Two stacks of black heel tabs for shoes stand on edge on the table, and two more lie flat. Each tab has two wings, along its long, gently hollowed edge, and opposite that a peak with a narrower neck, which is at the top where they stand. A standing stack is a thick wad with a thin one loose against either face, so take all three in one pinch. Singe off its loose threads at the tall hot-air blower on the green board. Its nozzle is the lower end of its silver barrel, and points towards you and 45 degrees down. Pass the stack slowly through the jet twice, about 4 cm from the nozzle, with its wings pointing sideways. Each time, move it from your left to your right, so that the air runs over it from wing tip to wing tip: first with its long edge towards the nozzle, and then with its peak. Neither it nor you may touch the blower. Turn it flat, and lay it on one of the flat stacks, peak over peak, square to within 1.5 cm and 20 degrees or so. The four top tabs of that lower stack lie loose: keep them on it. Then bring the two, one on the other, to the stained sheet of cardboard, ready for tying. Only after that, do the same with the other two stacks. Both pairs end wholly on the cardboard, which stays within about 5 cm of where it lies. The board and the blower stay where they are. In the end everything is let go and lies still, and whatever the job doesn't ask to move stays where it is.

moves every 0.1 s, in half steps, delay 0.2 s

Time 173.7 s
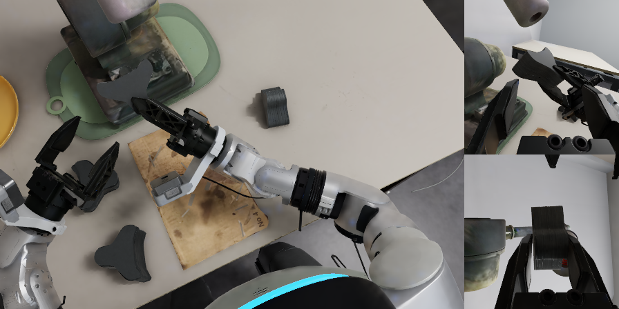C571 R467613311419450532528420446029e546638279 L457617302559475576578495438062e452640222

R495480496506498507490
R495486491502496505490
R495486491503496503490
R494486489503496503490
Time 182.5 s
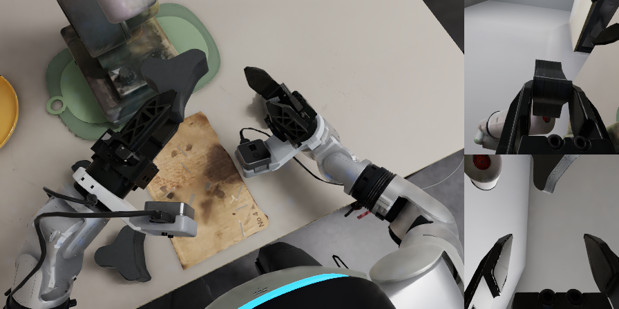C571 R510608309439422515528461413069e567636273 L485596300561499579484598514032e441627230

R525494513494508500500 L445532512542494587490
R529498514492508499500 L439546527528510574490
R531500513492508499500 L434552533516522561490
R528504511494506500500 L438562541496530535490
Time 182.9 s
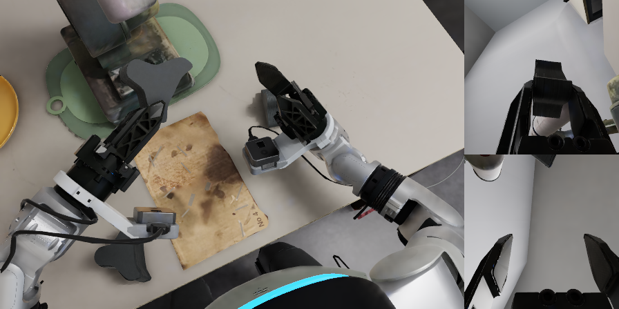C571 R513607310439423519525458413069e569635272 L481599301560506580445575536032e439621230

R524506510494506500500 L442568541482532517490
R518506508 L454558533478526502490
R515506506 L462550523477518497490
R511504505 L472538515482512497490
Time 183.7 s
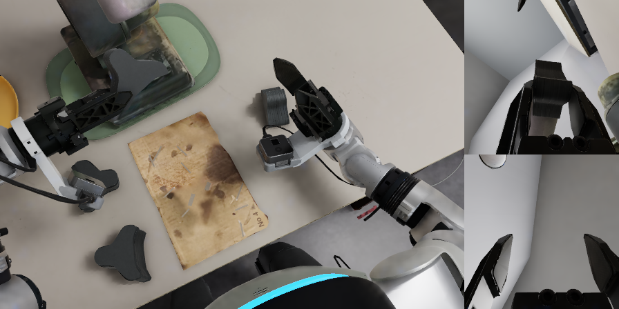C571 R518607312440424524522456413069e572634270 L470611310578521559446571545032e440610245

R506504502 L495500502
R504504502 L496498500
L495498502
L497498501
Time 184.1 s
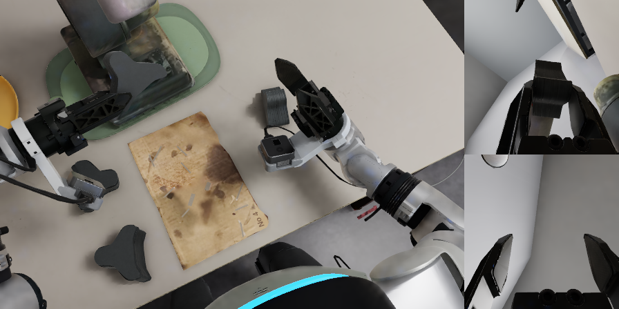C571 R518608312439424524521455413069e572634270 L470611310578521559446572545032e440610245

L496498500
hold
hold
hold
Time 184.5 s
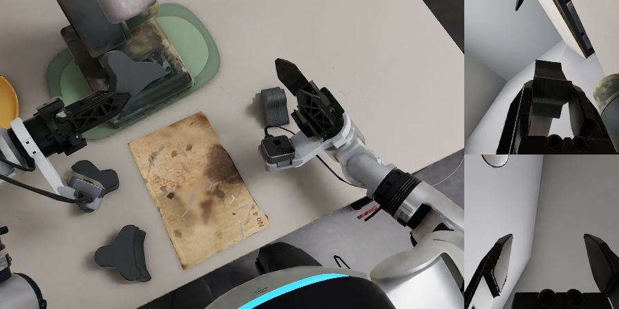C571 R518608312439424525521455413069e572634270 L469611310578521559447572545032e440610245

hold
L506502500
L514504502
L524506504
L530504506
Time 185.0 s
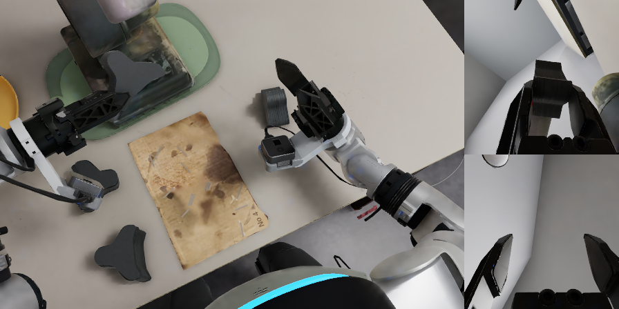C571 R518608312439424525521455413069e572634270 L470612310577522560445571544032e440611245

L533504509
L532502511
L531502513
L530502512
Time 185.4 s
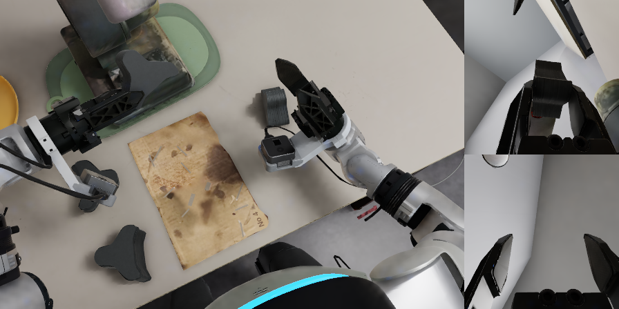C571 R518608312439424525521455413069e572634270 L475613312577522560446571544032e441613246

L530502512
L530502512
L531500515
L531498515
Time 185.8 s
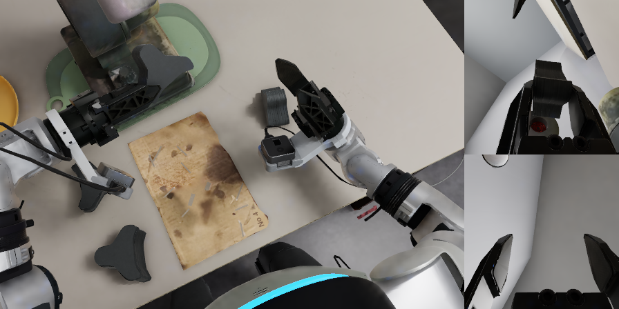C571 R518608312439424525521455413069e572634270 L479614314577522560445571544032e443615248

L528498516
L528494516
L529494519
L529496519
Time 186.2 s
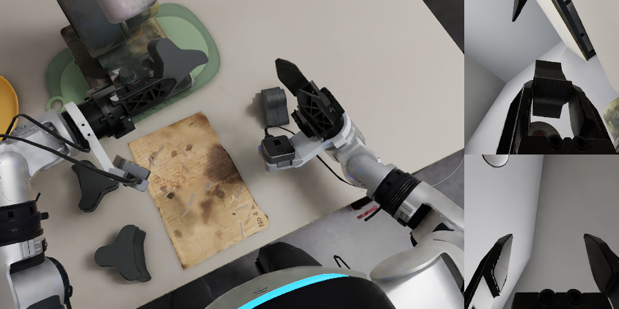C571 R518608312439424525521455413069e572634270 L484613317577521560446571544032e445616251

L528496520
L527496520
L527496520
L526498521
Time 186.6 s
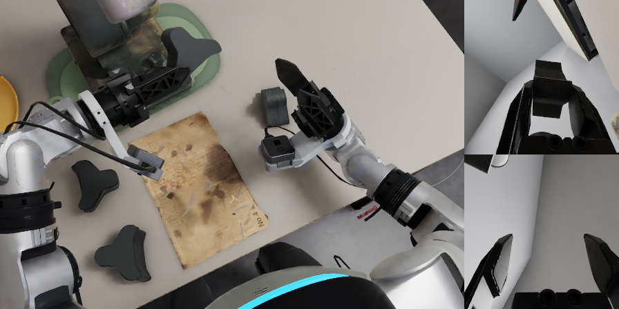C571 R518608312439424525521455413069e572634270 L488613320577521560446571545032e447615254

L526508515498504495490
L527518509495506491490
L521552481485512479490
L516584457476516469490
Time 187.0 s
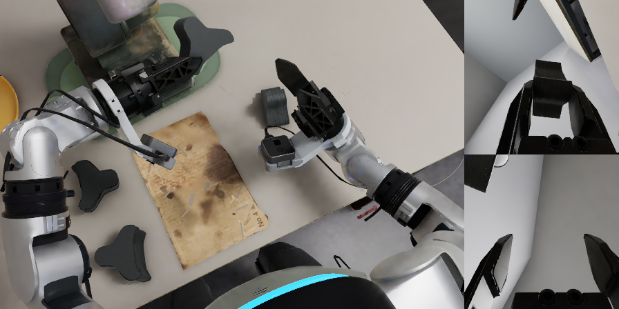C571 R518608312439424525521455413069e572634270 L492613323579519559449573545032e449617256

L502602423466512462490
L492598404463504463490
L481576384463494465490
L470552379465484470490
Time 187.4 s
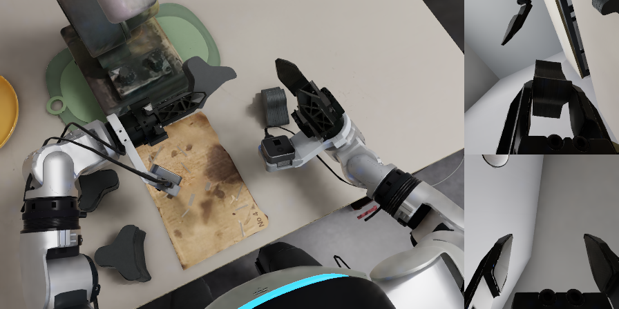C571 R518608312439424525521455413069e572634270 L491632312584514552466590529032e449626247

L459528375467472475490
L454514375470464479490
L449492388478456485490
L445484397483452489490
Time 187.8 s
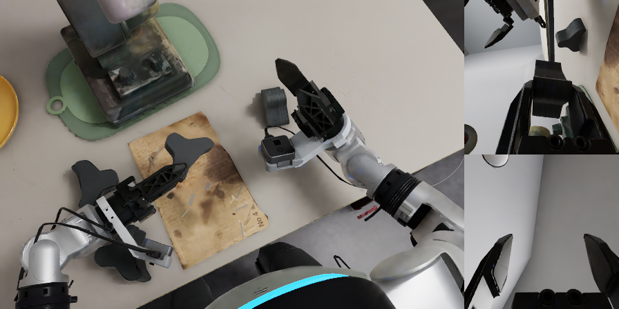C571 R518608312439424525521455413069e572634270 L482644290576518563477597499032e447632220

L443476407488448493490
L440476410488446497490
L441472417492446499490e562424392
L438472425495446502490
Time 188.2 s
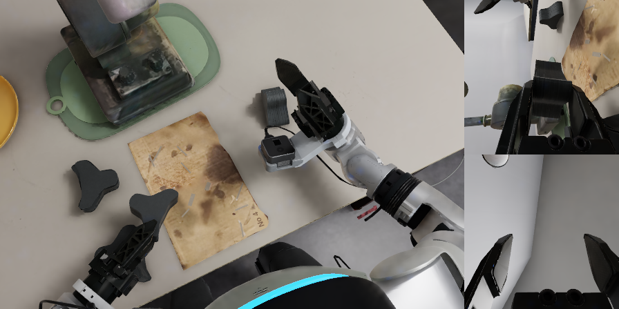C571 R518608312439424525521455413069e572634270 L471644271553525581486597479032e452624194

L453480446497458503490
L468488463498468504490
L487498479497484501490
L499504487496494498490
